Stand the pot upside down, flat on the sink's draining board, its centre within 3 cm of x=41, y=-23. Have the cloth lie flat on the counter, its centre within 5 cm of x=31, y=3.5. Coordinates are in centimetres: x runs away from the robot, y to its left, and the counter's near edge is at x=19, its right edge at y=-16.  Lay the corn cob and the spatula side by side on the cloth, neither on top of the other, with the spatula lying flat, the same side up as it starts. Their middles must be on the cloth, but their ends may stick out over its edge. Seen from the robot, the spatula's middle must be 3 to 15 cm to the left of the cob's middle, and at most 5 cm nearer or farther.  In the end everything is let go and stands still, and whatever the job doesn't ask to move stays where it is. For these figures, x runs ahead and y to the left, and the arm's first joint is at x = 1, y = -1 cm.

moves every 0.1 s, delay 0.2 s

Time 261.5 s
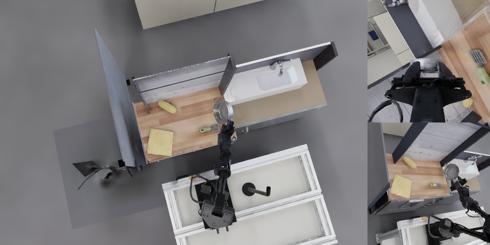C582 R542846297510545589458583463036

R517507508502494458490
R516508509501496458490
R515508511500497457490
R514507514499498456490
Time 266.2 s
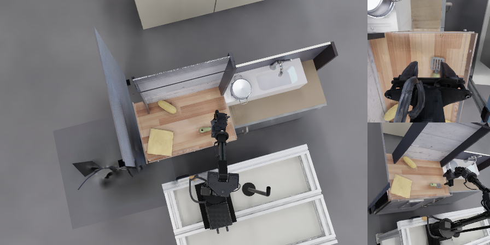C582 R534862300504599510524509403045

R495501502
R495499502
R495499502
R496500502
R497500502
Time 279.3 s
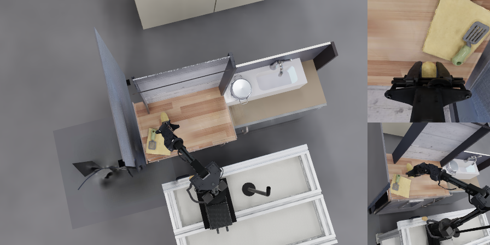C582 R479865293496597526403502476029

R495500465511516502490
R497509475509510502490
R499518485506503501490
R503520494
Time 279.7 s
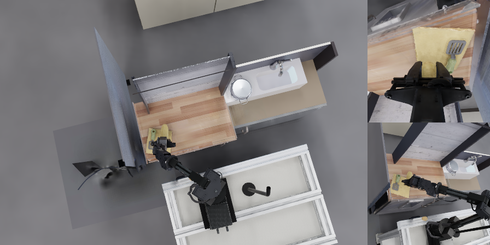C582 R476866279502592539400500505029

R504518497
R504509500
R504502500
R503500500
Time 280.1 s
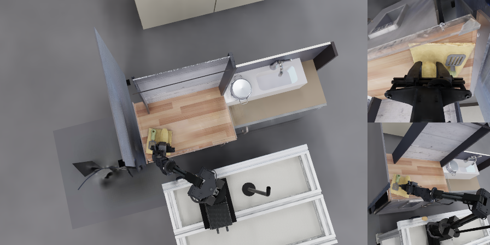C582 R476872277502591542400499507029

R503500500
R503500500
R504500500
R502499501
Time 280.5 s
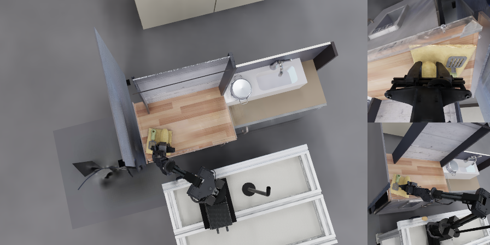C582 R476872277503591542400500507029

R502499501
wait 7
R500501500500501500514
R500500500500500500514
R500500500500500500511
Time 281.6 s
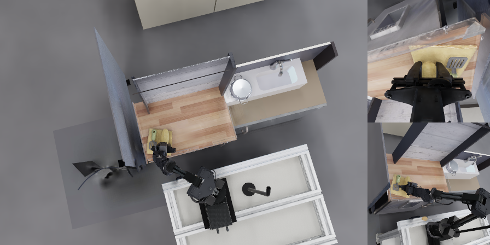C582 R477873276503591542400500507030

hold
hold
hold
hold
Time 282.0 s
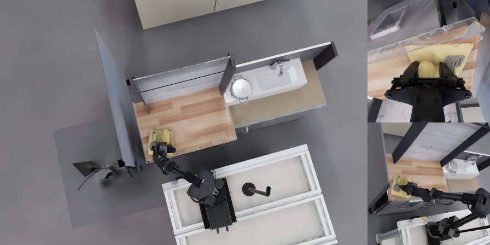C582 R477873276503591542400500508042

R501508498484500501500
R502515497468500503500
R501512504471504505500
R504513505477505502500
R506510504487503500500
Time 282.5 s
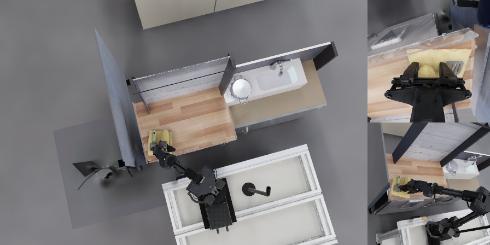C582 R475875274499598517400498503042

R510508505496502499500
R517507509498499498500
R524507514497497497500
R533507519497497497500
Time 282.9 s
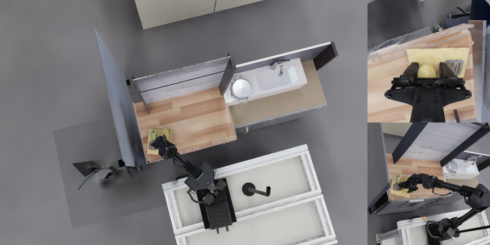C582 R475875275497600504400497504042

R540508522497497497500
R542507523497497498500
R543508522496497498500
R542508521497498498500
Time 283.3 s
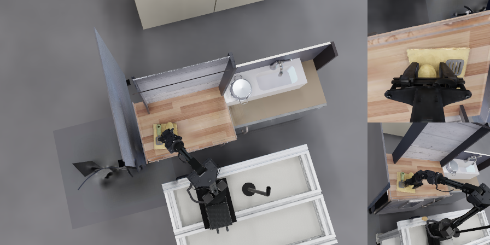C582 R484875284497600504400497491042

R542508520497498499500
R540508518497497499500
R536508517498498499500
R528509511498499499500
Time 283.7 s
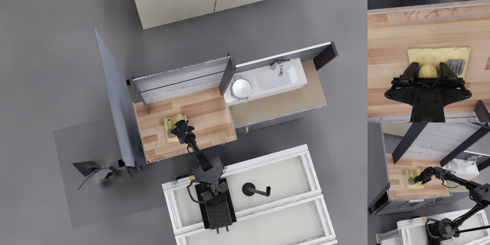C582 R497875293498600505402499480042

R521509507497500499500
R514508502496501499500
R509509498497502499500
R506508497497501500500
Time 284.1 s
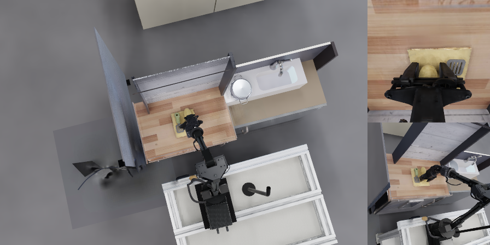C582 R505875298498600506403500476042

R507508497496502499500
R507508497497502499500
R506508497497502499500
R506508497497502499500
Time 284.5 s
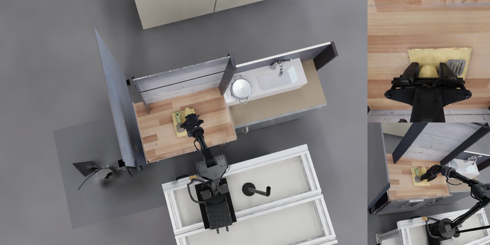C582 R505875299498600506403499475042

R506508497497502499500
R506503497497502499500
R506499497496502499500
R506489498497502499505
R506480498498502499505
R509464496499500500513
R514452493500499500510
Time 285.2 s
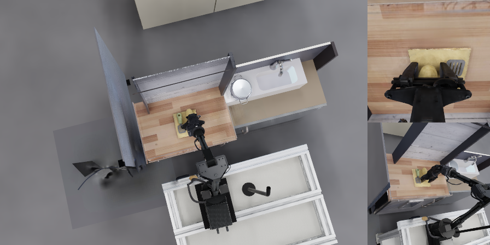C582 R507874297500600500403500476045

R524451486502500501506
R533457477
R535463474
R532467475502503501500
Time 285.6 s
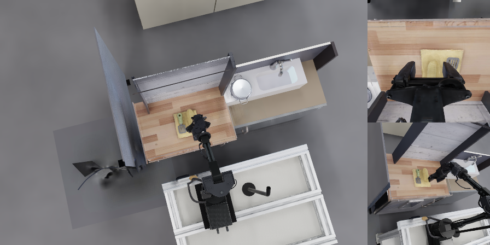C582 R514858292500600499403500475056

R522477484503503501500
R515485490503503500500
R507494494
R503497498
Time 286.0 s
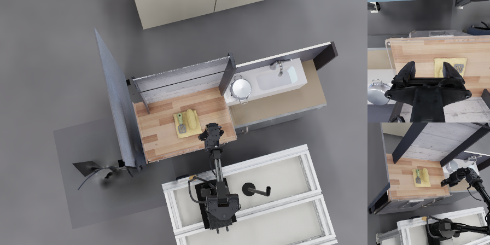C582 R524847283500600501403500477056

R502499499
hold
hold
hold
hold
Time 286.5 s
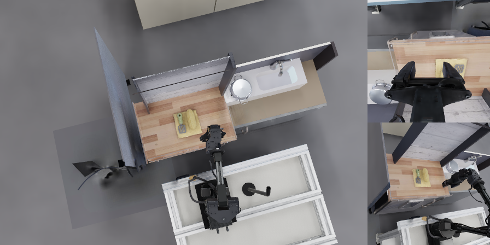C582 R525846282500600502403500477056

hold
hold
hold
hold
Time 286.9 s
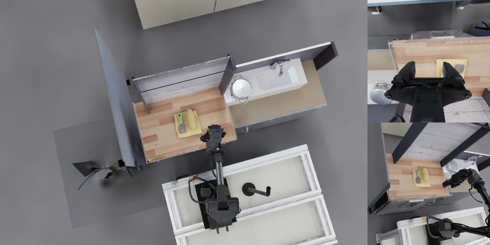C582 R526846282500600501403500478056

hold
hold
hold
hold
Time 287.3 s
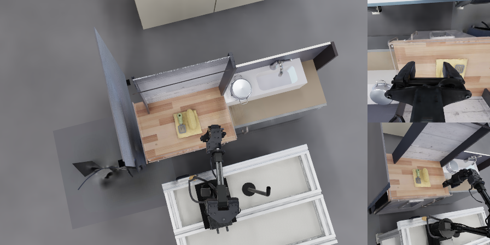C582 R526846282500600501403500478056

done
